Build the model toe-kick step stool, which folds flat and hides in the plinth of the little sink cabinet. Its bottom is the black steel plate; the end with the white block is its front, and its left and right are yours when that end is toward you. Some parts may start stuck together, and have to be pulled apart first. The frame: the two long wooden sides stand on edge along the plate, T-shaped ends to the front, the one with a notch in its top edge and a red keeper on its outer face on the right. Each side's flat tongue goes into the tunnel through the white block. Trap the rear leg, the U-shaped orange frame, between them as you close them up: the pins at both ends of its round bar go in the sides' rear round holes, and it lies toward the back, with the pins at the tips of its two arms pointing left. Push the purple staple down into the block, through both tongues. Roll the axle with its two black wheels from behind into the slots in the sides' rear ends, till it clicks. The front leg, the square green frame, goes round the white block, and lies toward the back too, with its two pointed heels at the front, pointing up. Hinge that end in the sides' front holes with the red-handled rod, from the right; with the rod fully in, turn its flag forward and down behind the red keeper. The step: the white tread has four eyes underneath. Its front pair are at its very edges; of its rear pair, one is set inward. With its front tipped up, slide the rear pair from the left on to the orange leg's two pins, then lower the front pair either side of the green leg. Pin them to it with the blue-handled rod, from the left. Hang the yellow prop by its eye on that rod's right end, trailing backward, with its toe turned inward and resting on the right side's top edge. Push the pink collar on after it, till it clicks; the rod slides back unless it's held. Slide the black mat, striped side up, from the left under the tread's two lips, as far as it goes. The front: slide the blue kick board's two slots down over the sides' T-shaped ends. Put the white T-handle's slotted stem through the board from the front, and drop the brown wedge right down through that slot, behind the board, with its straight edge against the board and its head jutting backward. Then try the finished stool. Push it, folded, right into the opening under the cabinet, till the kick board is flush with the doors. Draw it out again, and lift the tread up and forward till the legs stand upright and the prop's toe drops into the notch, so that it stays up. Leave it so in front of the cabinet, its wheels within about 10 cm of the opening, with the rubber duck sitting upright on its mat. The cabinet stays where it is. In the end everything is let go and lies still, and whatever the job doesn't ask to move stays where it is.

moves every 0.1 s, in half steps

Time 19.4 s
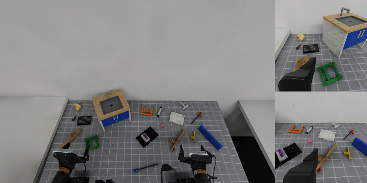C551 R572694314505537593600498495100 L425695313511539591599502487100

R496484502496500506477
R490468506495498512477
R482472507485498523489
R476486507475498529500
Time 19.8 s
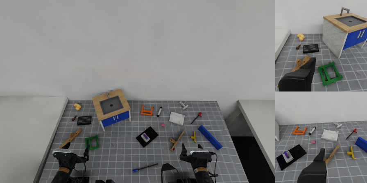C551 R570691314501542591600507496077 L425695313511539591599502487100

R473492511470500532500
R471486515468502532500
R469480524467504530500
R463480528468504532500
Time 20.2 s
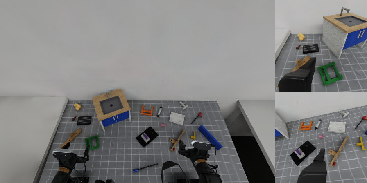C551 R565689317493557582597522492077 L425695313511539591599502487100

R460484532465506530500
R458488536463508528500
R456494540463510526500
R456500542463512522500
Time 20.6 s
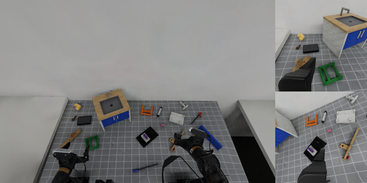C551 R558687323485571569591537482077 L425695313511539591599502487100

R452508544463512518500
R448512545461514516500
R444520547461514514500
R440528545461516512500
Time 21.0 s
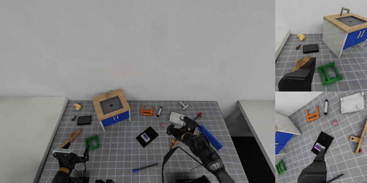C551 R549689331483583553585540466077 L425695313511539591599502487100

R436538543460516508500
R434544537460518508500
R451532526472514503500
R451538520474514501500
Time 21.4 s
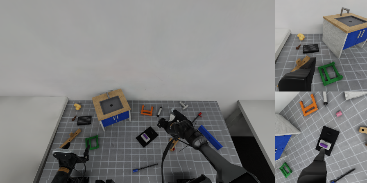C551 R540696338483591537580535451077 L425695313511539591599502487100

R447544521472514499500
R451544518474514499500
R451550514474514495500
R446556511474514495500
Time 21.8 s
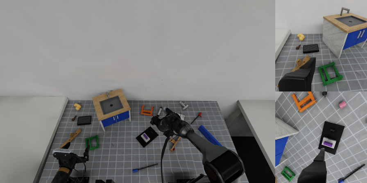C551 R531704341486596525576527440077 L425695313511539591599502487100

R446558509474514493500
R448562507476516491500
R450566500476516491500
R454564498478514491500
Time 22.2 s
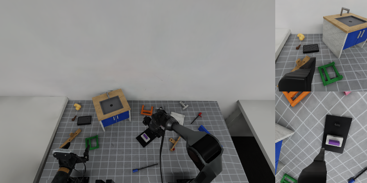C551 R522714343491599513570516431077 L425695313511539591599502487100

R470546498484510491500
R476538493488508493500
R478534491490508493500
R480534491490506493500
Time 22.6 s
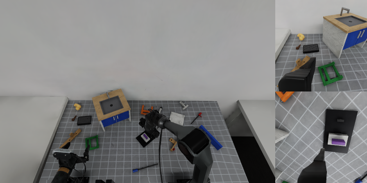C551 R518721343494600507567509426077 L425695313511539591599502487100

R484530493490504493500
R488524493492504492500
R490520493494504492500
R492518492494502494500
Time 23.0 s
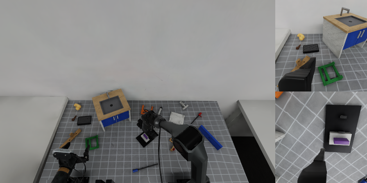C551 R515725342497600504565505424077 L425695313511539591599502487100

R494518494494502494500
R494518494494502494500
R494516492494502494500
R496510492496500494500
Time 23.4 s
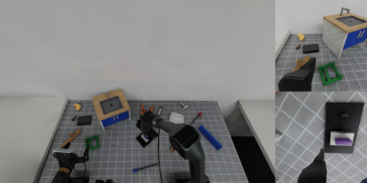C551 R514728342498600502564503423077 L425695313511539591599502487100

R498506494
R500504494
R502504496
R504502496
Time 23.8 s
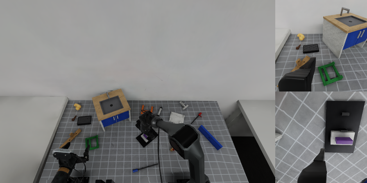C551 R513728342498600501564502423077 L425695313511539591599502487100

R504502496
R502502496
hold
hold
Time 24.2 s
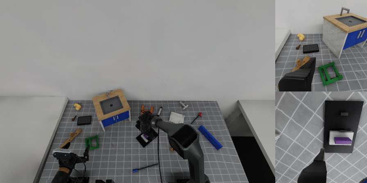C551 R514728341500600501564501423077 L425695313511539591599502487100

hold
hold
R508520506
R516538509498502500500
R516536509
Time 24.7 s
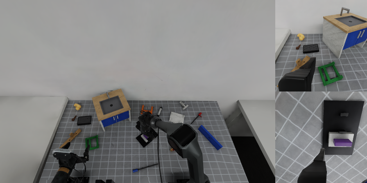C551 R514731341501600499564499423077 L425695313511539591599502487100

R514538509
R510536505
R506534506
R506532504
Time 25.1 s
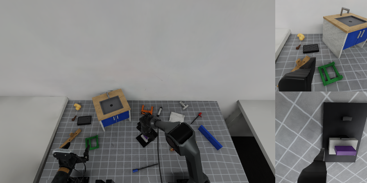C551 R515736342501600499564498423077 L425695313511539591599502487100

R504526504
R504524502
R506518502
R506518502
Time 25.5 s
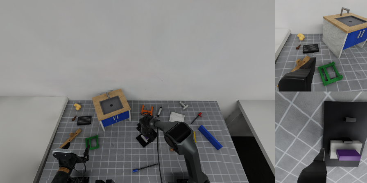C551 R515739342501600499564499423077 L425695313511539591599502487100

R506518502
R506520502
R506518502
R506512502
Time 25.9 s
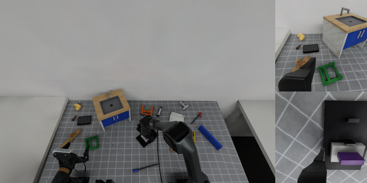C551 R515742342501600499564499423077 L425695313511539591599502487100

R506506502
R506504502
R506504502
R504504502
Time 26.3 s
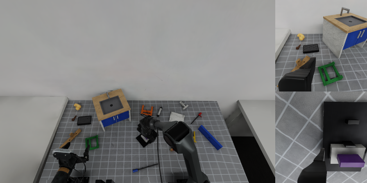C551 R516742342501600499564499423077 L425695313511539591599502487100

hold
hold
hold
R500500498500500500460
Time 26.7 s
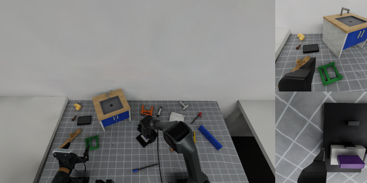C551 R516742342501600500564499423070 L425695313511539591599502487100

R500500500500500500460
R500500500500500500460
R498500500500500500460
R500500500500500500460
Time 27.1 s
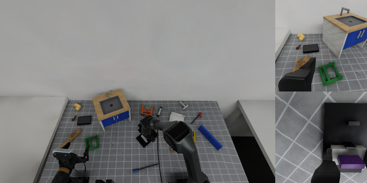C551 R516742342501600500564499423056 L425695313511539591599502487100

R500500500500500500460
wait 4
R496472496500496500490
R494446494500492500490
R481448483500478500490
R467454478502464502490
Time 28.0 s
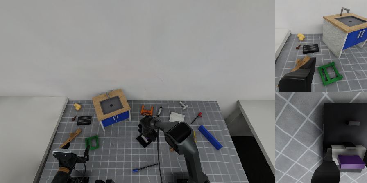C551 R516739340502600498568497427056 L425695313511539591599502487100

R452470470504454502490
R450478466504448502490
R454482464504448502490
R456482468504448504490
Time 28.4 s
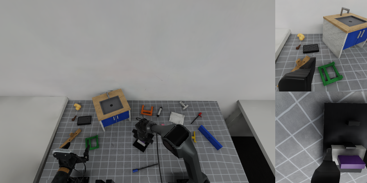C551 R510739333502600497585496448056 L425695313511539591599502487100

R456482470504448504490
R454480470506448506490
R454482468506446506490
R456482468506446506490
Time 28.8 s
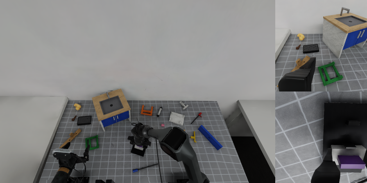C551 R504740326503600496596496474056 L425695313511539591599502487100

R465480484506464506490
R467480486508468506490
R469480486508468506490
R469480484506466506490
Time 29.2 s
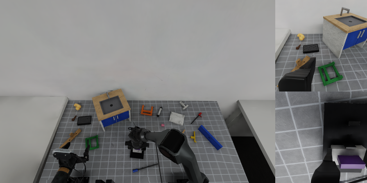C551 R501740322504600496600496492056 L425695313511539591599502487100

R474480491506476506490
R476478495506480506490
R478480495506482506490
R478480493506480506490
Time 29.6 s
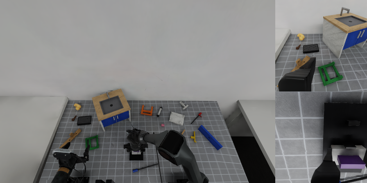C551 R500740319504600496600496502056 L425695313511539591599502487100

R476480493506478506490
R476478493506478506490
R476478495506480508490
R478478499506486508490
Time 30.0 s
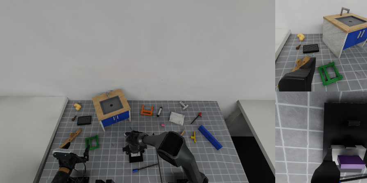C551 R498741317504600497599496511056 L425695313511539591599502487100

R482478505506492506490
R482478507506496506490
R484478507506496506490
R482478509506496506490
R484478509506496506490
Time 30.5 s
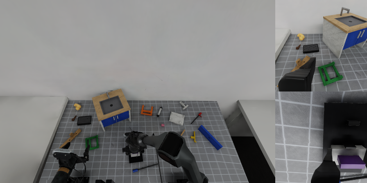C551 R498740317503600498599497513056 L425695313511539591599502487100

R486482507504498506490
R488486507504498506490
R492492504
R494496502
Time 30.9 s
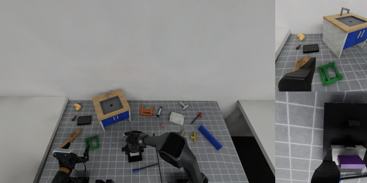C551 R497738317502600499599499514056 L425695313511539591599502487100

R496498502
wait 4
R498508502
R498516502
R500520500
R502524500
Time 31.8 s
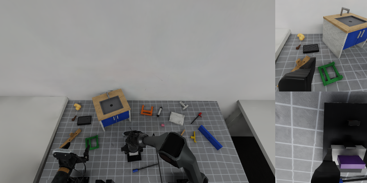C551 R495739318500600500599500515056 L425695313511539591599502487100

R504526498
R506528498
R506524498
R506518498
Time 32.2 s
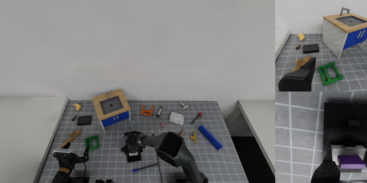C551 R495741318499600500599500515056 L425695313511539591599502487100

R508514496
R508512496
R508512496
R508512496
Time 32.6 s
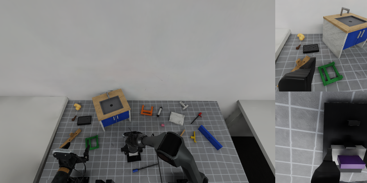C551 R495742318500600500599500515056 L425695313511539591599502487100

R508510496
R506506496
R506504498
R506504498
R506504498
R504504498
R504504498
R504502498
R504502498
R504502498
R504502498
R504502498
R504502498
R504502498
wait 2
R502502500498502498516 L500476510502502506460
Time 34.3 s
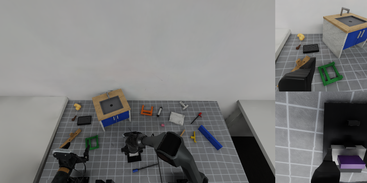C551 R495742318500600500599500515057 L425695313511539591599503487092

R502502500498502498516 L501454522505506512460
R502474500498502500513 L510464538499514522460
R500446500 L520484547494522530460
R500432492492514506500 L535496554494528532469
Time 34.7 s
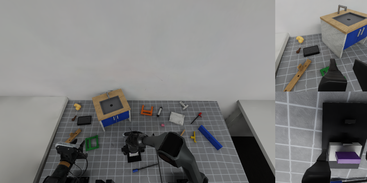C551 R496739317501600500599499514071 L426693318513545588597513479029

R499428486485524511500 L547490558496532530486
R495440482479534515500 L559488557499536526500
R495450482477536517500 L567492555499538524500
R493462482477538519500 L575502548499540520500
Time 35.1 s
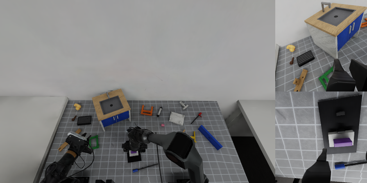C551 R496730315492599491600507496071 L435694326523552582588526459021

R491470484477538521500 L580510544499540516500
R492480490483526515500 L558506529500528510500
R490484497487526515460 L559510523498528506500
R486482499487530517460 L567518521494532504500
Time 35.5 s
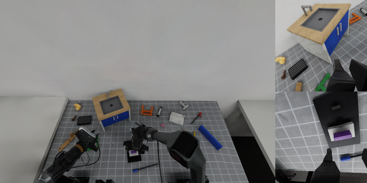C551 R496728313483597483597513479046 L445698330532557576577531444021

R488484503489524515460 L557514515496526502500
R484484507489528517463 L563518509496530500500
R485486511491532516476 L570528506492532500500
R487486511493526514495 L560522505494526498500
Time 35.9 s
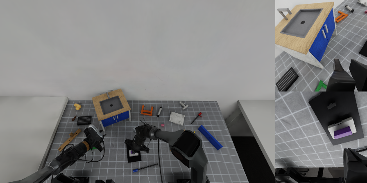C551 R496728313475594479591516463000 L454703332542562567565531430021

R485486515493528516500 L564526499492528498500
R485486519493532516500 L570534495490530499500
R487488519495528514500 L560526495492526498500
R487490521495530514500 L562530489492528496500
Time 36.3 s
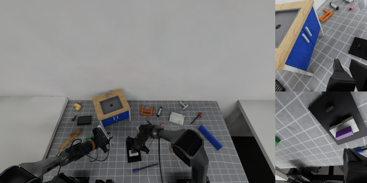C551 R495727314466592479583519448000 L463709331551566555553527420021

R487492523493534516500 L565538483488530497500
R487492521495528514500 L555532483490526497500
R489494525495530514500 L557534477488526495500
R489498529495534516500 L561540471486528495500
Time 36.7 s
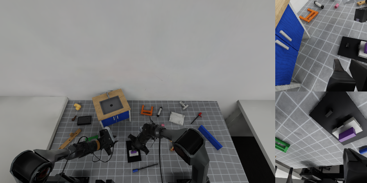C551 R494728316458589481572521434000 L471716327558569542540520411021

R491500526495530514500 L553532475486524495500
R494508532497530512500 L550536467486526495500
R498516534495534512500 L552540459482528495500
R499516530497530510500 L546534464484524495500
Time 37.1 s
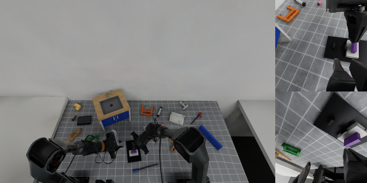C551 R495730320450585487558523422000 L478723321564572527527511404021

R504524532496530508500 L542534462484522493500
R506526534498530506500 L540534460484522495500
R510528534498528504500 L538532460484520495500
R507520528498522504500 L529520471490516495500
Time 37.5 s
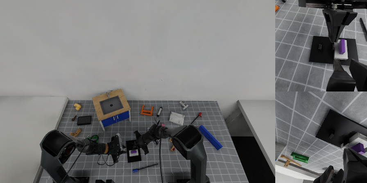C551 R496734324446584493546522414000 L483729315568573513516502401021

R503522520500514504500 L517510483494508496500
R499524516500510502500 L512502493498504496500
R499526514500506502500 L510498498
R499522512 L508498498
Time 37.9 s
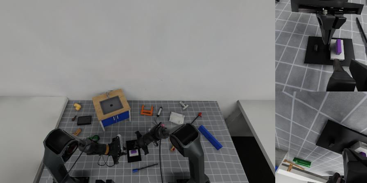C551 R497739325446584495542521412000 L484729314568572510514501401021

R499518512 L508498500
R497510512 L508498498
R497510510502504502500 L506498500
R497512510
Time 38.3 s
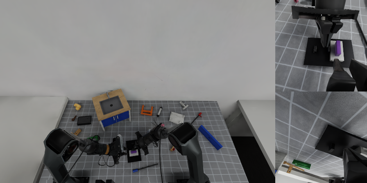C551 R497741325446584495541522412000 L485729314569572510513501401021

R496514508
R496512508
R498508508
R500508506
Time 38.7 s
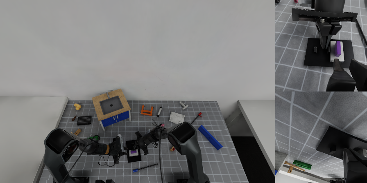C551 R497742326445583496541523412000 L485729314569571510513501401021

R500508504
R500508504
R500508504
R500506504
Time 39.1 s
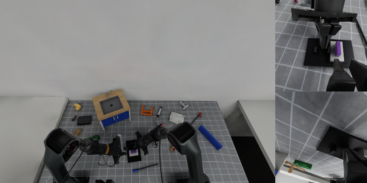C551 R496742326445583496540523411000 L485729314569571510513501401021

R502506504
R502506504
R502506504
R502506502
R502506502
R502506502
R502506502
R502506502
R502506502
R502506502 L520504505
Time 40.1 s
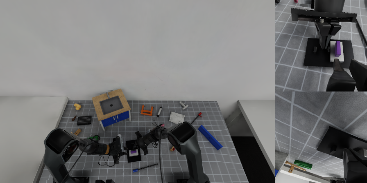C551 R496742326444583496540523411000 L485729314569571509513500401021

R502506502 L540508508
R502506502 L534508508
R502506502 L527516511
R502506502 L521522511498496502500
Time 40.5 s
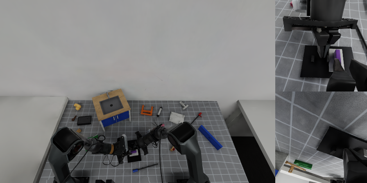C551 R496742326444583496540523411000 L492731314570571508511500401021

R502506502 L516520509
R502506502 L508512508
R502506502 L502506506
R502506502 L498502506
